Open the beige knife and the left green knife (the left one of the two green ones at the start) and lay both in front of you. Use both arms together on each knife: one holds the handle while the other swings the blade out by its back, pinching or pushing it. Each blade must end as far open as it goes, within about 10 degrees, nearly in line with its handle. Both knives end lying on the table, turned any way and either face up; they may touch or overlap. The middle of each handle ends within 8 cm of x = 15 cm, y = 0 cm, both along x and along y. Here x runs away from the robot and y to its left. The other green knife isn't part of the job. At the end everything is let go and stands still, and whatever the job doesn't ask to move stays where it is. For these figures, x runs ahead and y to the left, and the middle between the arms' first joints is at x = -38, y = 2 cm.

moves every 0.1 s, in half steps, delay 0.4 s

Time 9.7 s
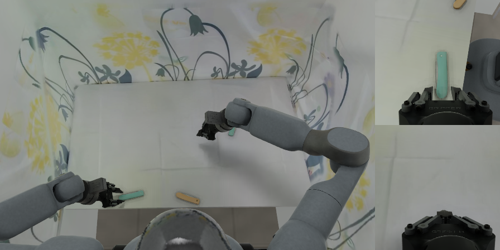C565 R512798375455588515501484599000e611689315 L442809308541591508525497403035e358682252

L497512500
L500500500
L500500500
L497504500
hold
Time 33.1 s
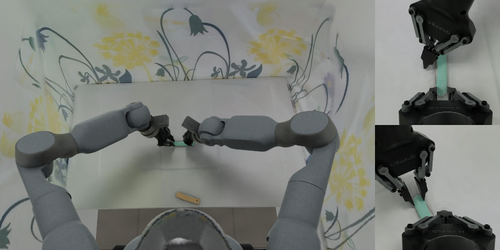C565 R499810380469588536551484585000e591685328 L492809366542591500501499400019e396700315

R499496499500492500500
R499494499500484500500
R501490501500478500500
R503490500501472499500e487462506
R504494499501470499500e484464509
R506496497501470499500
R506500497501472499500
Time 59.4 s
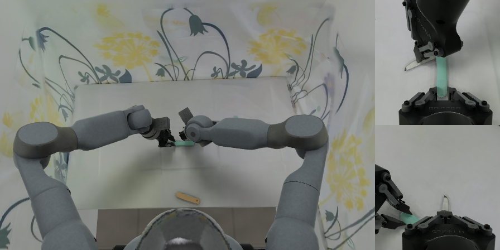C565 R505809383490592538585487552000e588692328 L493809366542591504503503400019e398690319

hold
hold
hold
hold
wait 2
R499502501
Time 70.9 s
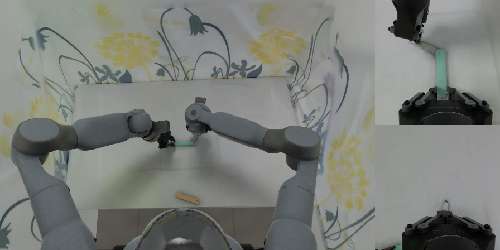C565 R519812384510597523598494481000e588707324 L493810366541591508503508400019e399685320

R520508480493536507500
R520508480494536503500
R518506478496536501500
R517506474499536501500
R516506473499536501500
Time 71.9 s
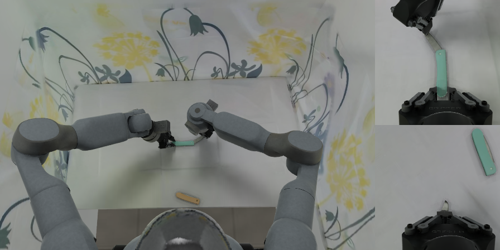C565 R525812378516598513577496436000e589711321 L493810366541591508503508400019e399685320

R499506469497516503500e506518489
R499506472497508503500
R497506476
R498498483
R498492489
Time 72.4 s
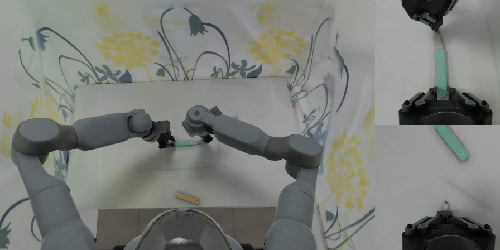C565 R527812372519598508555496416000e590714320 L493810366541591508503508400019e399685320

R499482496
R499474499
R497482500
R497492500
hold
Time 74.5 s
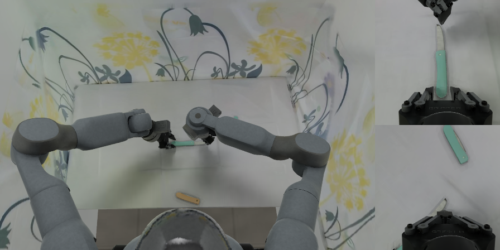C565 R527803368519597512573494432000e594709320 L493808366541591508503508400032e399684320

R499486514504462496500 L508484428494512500500
R496490517503462497500 L507488430496510498500
R499494520502462496500 L505492428497510500500
R497494524504462496500 L507492427496508501500
R498498528504462496500 L508494428496508501500
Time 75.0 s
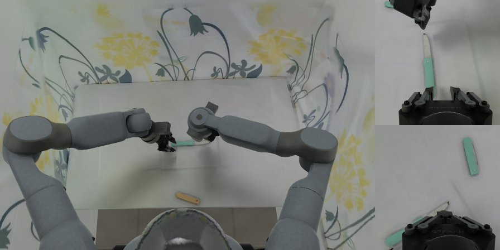C565 R526798371517597520590494456000e597702321 L494801356542591501493505400032e396679319

R498502528504462496500e504472504 L507496430497508500500
R498502531506464497500e504472504 L507498430497508500500
R502502533504464496500 L505500428497508500500
R502504533503464497500 L507502430497510500500
R501506534504464499500 L505506428496510501500
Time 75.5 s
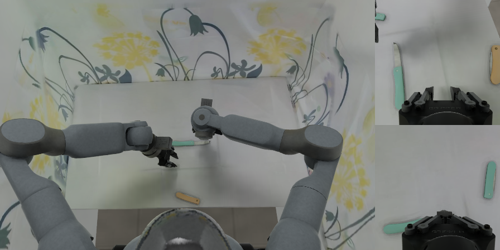C565 R524797378511596527599492487000e598698322 L495800339541591496486502401032e393677317

R505506520503480497500 L504504456
R505504514501484499500 L504506462497504500500e509490508
R498504518501476499500e495464510 L504508459499506501500e514488509
R503504521503478497500e491456514 L505508455497508500500
R506500516503486497500 L503504473
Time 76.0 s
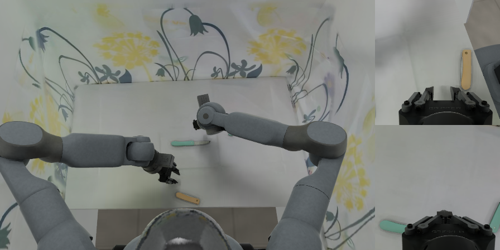C565 R523797386502594533597491520000e599692323 L497800322541591491478499402032e392677316

R502502511501490499500 L501508480500504500500
R501502513501490499500e485466511 L502512482e516492512
R502502514501490499500e481456515 L503512479497504500500e520490514
R503498516502490496500 L501508483
R504500513500492497500 L501508489499502501500
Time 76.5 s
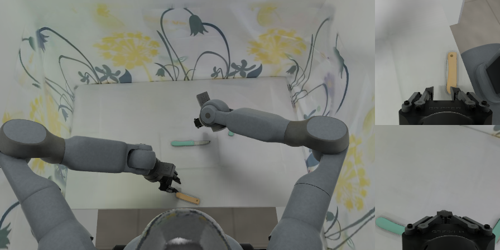C565 R521797390496594535593490536000e598686324 L497802315540591489474499403032e394677317

R500502508500492500500 L502510487
R501502510501492499500e480460510 L501510486499504501500
R502502509e472450514 L499508487e514492509
R505498509 L500504494e512492508
R505500503
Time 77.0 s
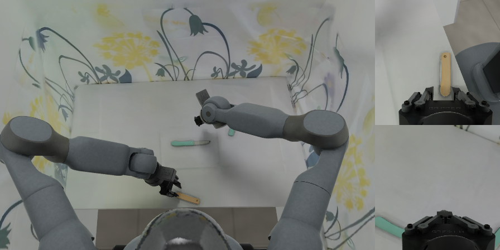C565 R521797393494593535590490543000e596681326 L498804311540591487472498404032e397676319

hold
hold
hold
hold
L500506500
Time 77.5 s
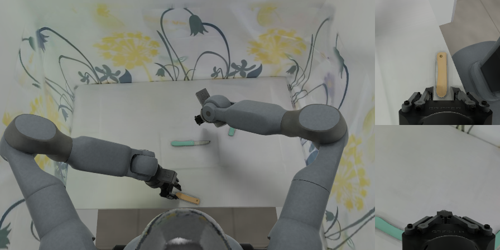C565 R521797394494593536588489545000e592675327 L498805309539591485471497404032e399676320

L500512500
L500512497
L500512500
L500514500
L499512499
L500510497e512496508
L501512499e514496509
L499512501
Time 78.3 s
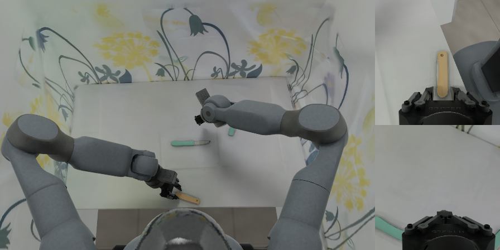C565 R521797394494593536588489545000e592675327 L498808310539591485471497404032e399677321

L499512501
L499514499
L500500500
L500500500
L500500500
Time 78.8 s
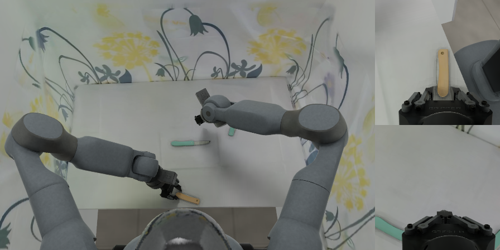C565 R521797394494593536588489545000e592675327 L498810310539591485471497404032e401677322

hold
hold
L496494498
L493488495499502499500
L495490497
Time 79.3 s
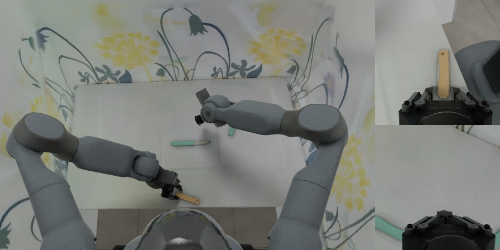C565 R521797394494593536588489545000e592675327 L498810310539591485471497404032e402677322

L496498498
hold
hold
hold
L500498497500500500468
L499498499500500500468
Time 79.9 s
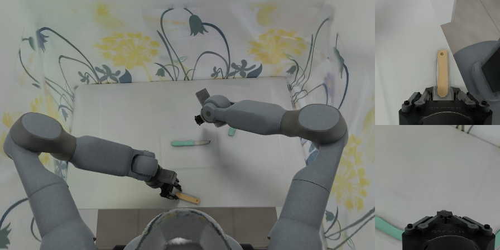C565 R521797394494593536588489545000e592675327 L498809310539591485470497405032e401676322

L499500501500500500480
L499500501501500501483
L500500500500500500483
L501500501500500500483
hold
hold
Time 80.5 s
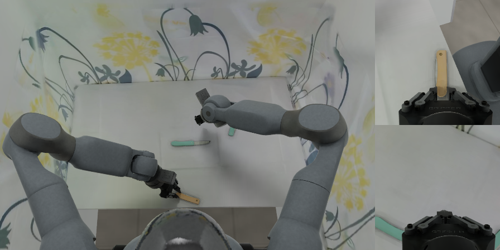C565 R521797394494593536588489545000e592675327 L497809309539591485470497405019e401676322

hold
hold
L501500499500500500514
L501500499500500500509
L500500500500500500506
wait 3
L500502500
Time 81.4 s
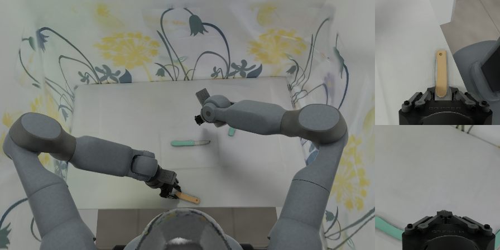C565 R521797394494593536588489545000e592675327 L497809309539591485470497405027e401676322

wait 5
L500500500500500500474
L500500500500500500474
L500500500500500500483
L500500500500500500483
L500500500500500500483
hold
hold
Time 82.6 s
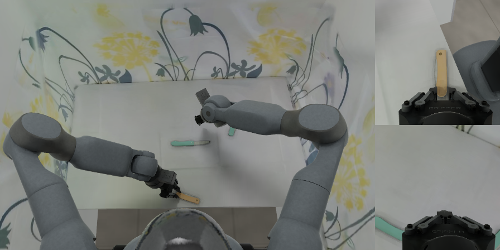C565 R521797394494593536588489545000e592675327 L497809309539591485470497405019e401676322

hold
hold
L500486500
L500472500
L500478500
L500492497
L497498497
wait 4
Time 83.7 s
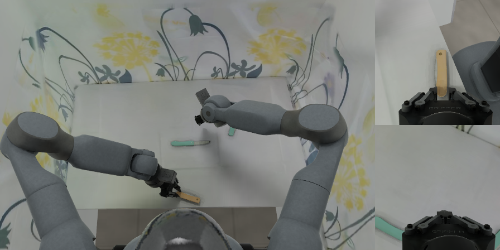C565 R521797394494593536588489545000e592675327 L498806309539591485470497405019e400674321

R496502501501490501500 L499494517500494500490
R493504501501482501500 L499490535501490499490
R494506500503478500500e486472505 L498490561503490500490
R494504503503474500500e480464507 L497494572501490501490
R497502503503480497500 L502496562503492500490
R496502504504480499500 L502496560501494499490
R486502499504472502500e480474505 L502496565501494499490
R493502501503480500500e476468506 L501496564503494500490
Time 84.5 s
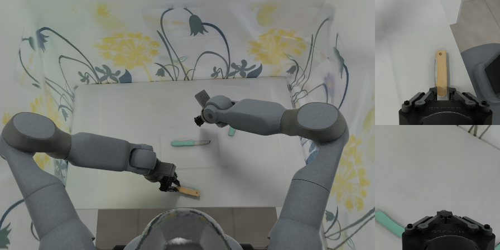C565 R518798394487593535581489558000e591672328 L497804317540591487476497403019e399673320

R496500504504480499500 L501498561501494499490
R489500502503474500500 L502498568501494499490
R493500501501480501500 L500500559
R491498505504480502500 L501500558501496499490e507516505
R489502502504474502500e483490505 L501502567500494500490e508520506
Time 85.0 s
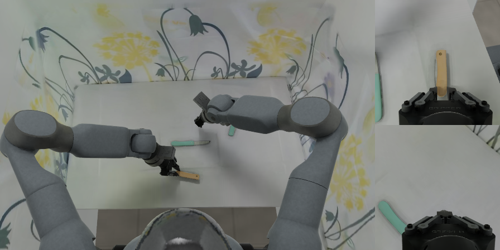C565 R515799394479592534567488573000e587667329 L497803332541591490482498402019e400672321

R491502502501480501500e483492505 L501502561501494501490
R496502504503480500500 L501502561503494500490
R490502504504474502500 L499504565
R491504502501480501500 L498502558500496500490
R493506504501480501500 L499502562503494500490
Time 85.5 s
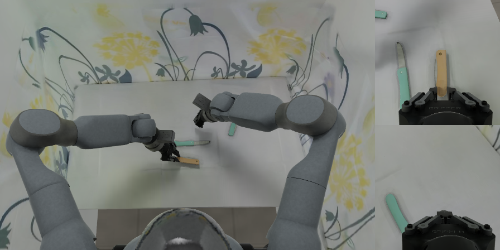C565 R511799394470591530548487587000e584665330 L497803349541591493487499401019e403674323

R492510500501474501500e503522503 L502504568501492499490
R496510501501480501500e508524500 L501504558500494500490e514524506
R493510504501482504500 L500506559501494501490e515526508
R493512501503476503500 L499508562501492499490
R496514501501480501500 L500506559503494500490
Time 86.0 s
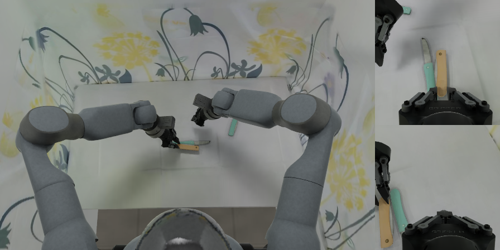C565 R508800394463590525530486594000e581665331 L497803362542591495491499400019e407676325

R499518501501484501500e501528501 L497510548501494501490
R500520503501488501500e506532500 L504510537500494500490
R497518500500492503500 L501512528
R497512503501492501500 L501510526501496499490
R496510501500494500500 L502508520
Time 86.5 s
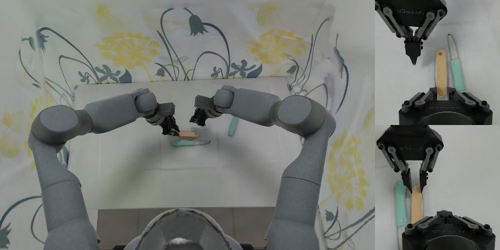C565 R505802394457589519511485598000e580670332 L497804377542591498496499400019e412681327

R499510499500496500500 L502506517
R500510500501494501500e509520498 L505506514500498500490
R501510499e511520498 L504506510
L503510503
L501514501
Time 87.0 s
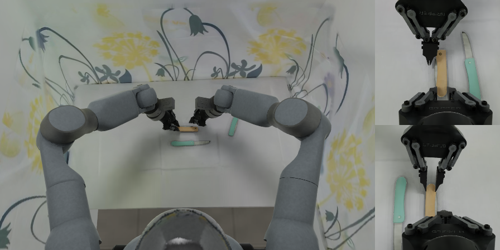C565 R504806394455588516504484599000e580674332 L497807383542591500500500400019e415684328

L504510499
L503504500
hold
hold
hold
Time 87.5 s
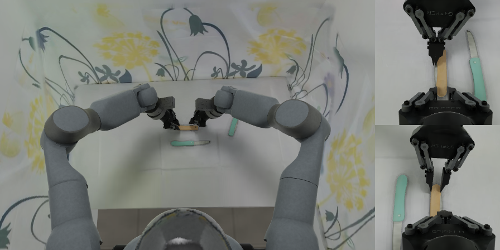C565 R504807394455588515501484599000e581677332 L497808385542591500501499400019e417686329

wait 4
R494502500
R489504499
R486506496
R483506496
R483506496
R483506496e501518499
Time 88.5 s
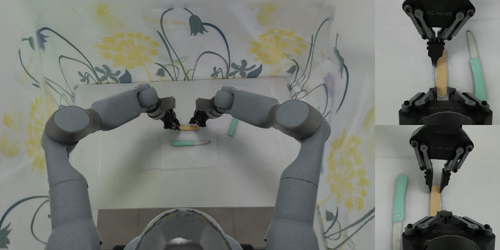C565 R504807394454588515502484599000e581677332 L497809385542591500501500400019e418686329

R486506496e504520499
R490508495
R497508500
R500508500
R497508500
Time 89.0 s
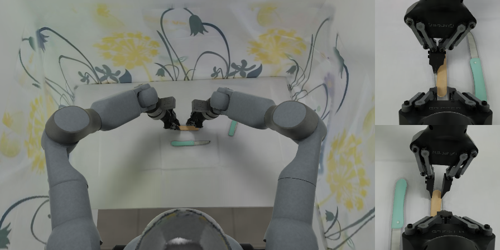C565 R501809393455588515501483599000e580679332 L497809385542591500501500400019e418686329

R496510498
R496510498e506520497
R499512496e507522496
R500500500500500500500
R500500500
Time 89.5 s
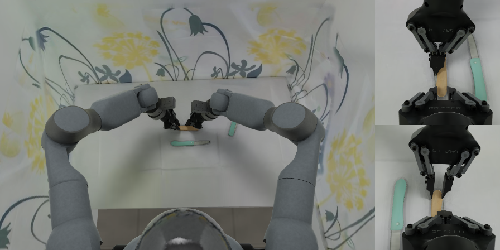C565 R500811393454588515502484599000e580682332 L497809385542591500501500400019e418686329

hold
hold
R500500492
R502500485496498498500
R501502486
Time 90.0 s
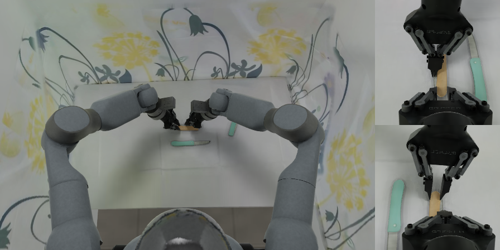C565 R500811394454587516501483598000e581684332 L497809385542591500501500400019e418686329

R502504496
R502506496
R500508494e507512496
R501506501500512500500e516516494
R504506504500524500500
R504506502497530500500
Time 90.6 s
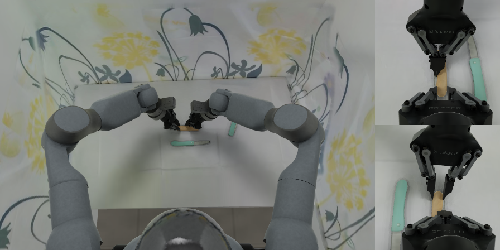C565 R500811393454588514501484599000e581684331 L498809385542591500501499400019e418686329

R505506503497534500500
R505506503497536500500
R507508502497536500500
R507508502497536500500
R506508500497536500500
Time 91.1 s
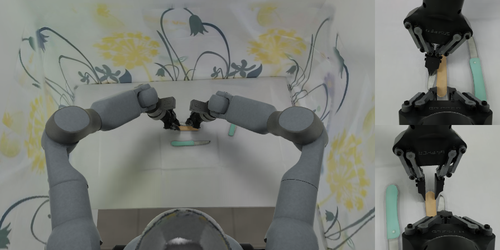C565 R501811397459588525522483596000e585686330 L497809385542591500501499400019e418686329

R502498493499520501500
R499492487
R500492492
R492492497e485474511 L499500499503500500490
R486494496e477472513
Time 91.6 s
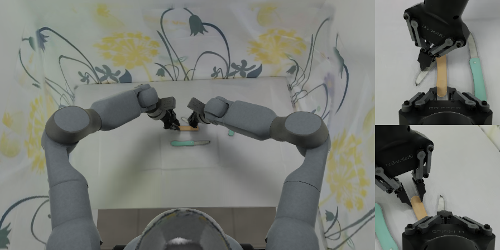C565 R504811400468588536549484585000e588689328 L497809385542591500501499400019e418686329

R483496496 L499502496503500500490
R483498493
R489498494
R493498495e488488505
R495498497e488488505
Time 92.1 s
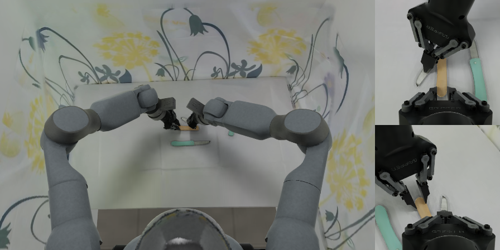C565 R503809399468588535551484585000e587686329 L498809385542591501501501400019e417686329

hold
hold
R496500498
hold
hold
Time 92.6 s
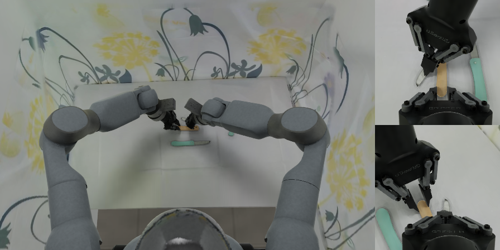C565 R502809399468588535551484585000e585685330 L498809385542591502501502400019e416686329

hold
hold
R503502506499508499500
R505504512499518499500
R500508508500512500500
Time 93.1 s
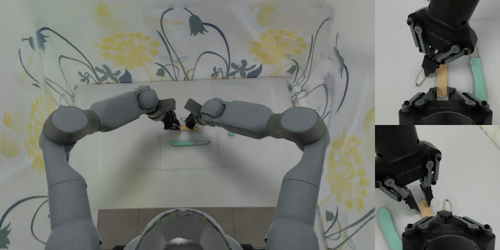C565 R501809398468588535550484585000e585685330 L498809385542591502501502400019e416686329

R497512500
R499510501e487490506
R501508501e484486506
R510508505500508497500
R514506506497516497500
R515506508493526495500
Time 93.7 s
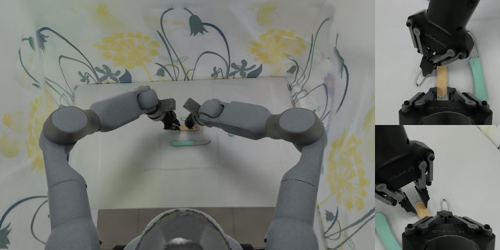C565 R501811400471588537557485581000e584686330 L498809385542591502501502400019e416686329

R518508511492534497500
R516508509492536497500
R518508508492536497500e481502506
R518508505490534498500e480498507
R525506507492534497500
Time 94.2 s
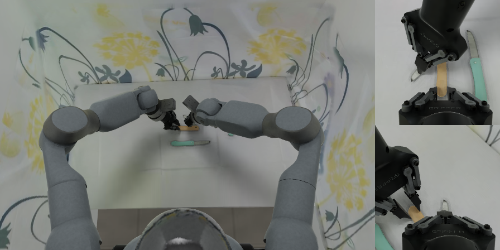C565 R505811403480590539571485569000e581686331 L498809385542591502501502400019e416686329

R529506506492536497500
R523508501492534500500
R521508500492534500500
R524508500492536500500e490506501
R524508497491536502500e493506501
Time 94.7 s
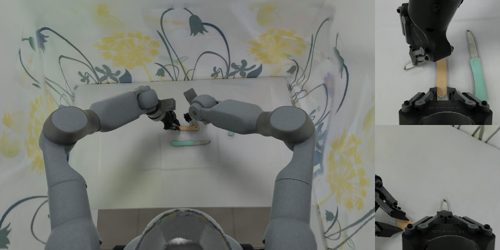C565 R510811405493592538588488545000e578688332 L498809385542591502501502400019e416686329

R526506496491534502500
R526506493491534502500
R526508493491536502500
R525508491491536502500
R526508490491536502500e516540488
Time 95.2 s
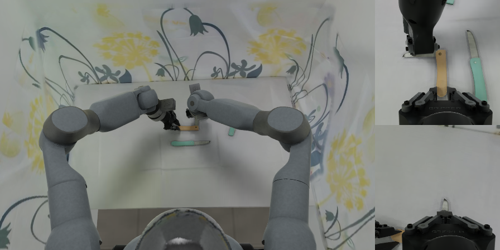C565 R516811405504595532599491515000e576690332 L498809385542591502501502400019e416686329

R526508487493536504500e522550483
R522508486493538507500
R522508483493536507500
R521508481494534505500e520548480
R521508478496536501500e521558476
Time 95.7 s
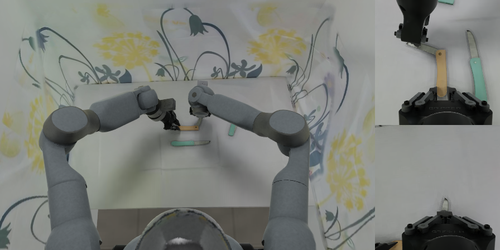C565 R523811402511597523598493483000e578696331 L498809385542591502501502400019e416686329

R511508474496538504500
R510508472498534504500
R511508474499534501500
R512506471497534500500e507540481
R509506471499534501500e505546479
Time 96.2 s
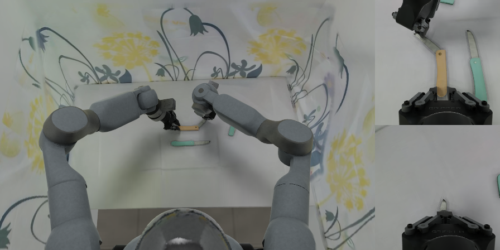C565 R528811398514598515587495451000e582705327 L498809385542591502501502400019e416686329

R502508469498536504500
R503506470499534501500
R500506470497524500500
R500506470499516501500
R500506476499508501500
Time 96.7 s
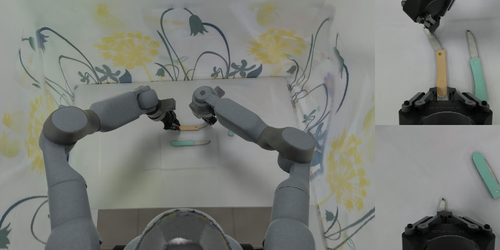C565 R531812391517598510564496423000e584712323 L498809385542591502501502400019e416686329

R501506480
R502498487
R503492492
R503482497
R503474500
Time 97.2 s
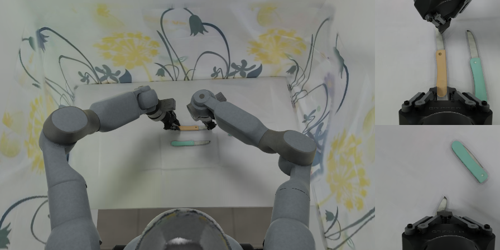C565 R531812386518598507553496415000e585714322 L498809385542591502501502400019e416686329

R501482501
R501492501
hold
hold
hold
